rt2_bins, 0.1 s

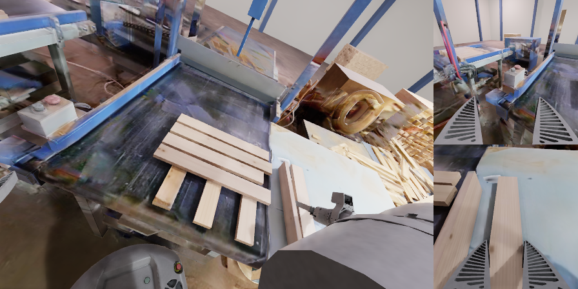R 141 -715 21, 52 -33 -78, -53 -85 1, 70. L 350 253 194, 93 -2 -38, -2 -100 0, 119. Base. Head -29 51. Camera 68 -4 613, 54 -48 -69, -35 -87 33

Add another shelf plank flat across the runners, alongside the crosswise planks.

0 128 128 128 128 129 128 194 128 128 128 128 128 128 2 128 128 128 128 128
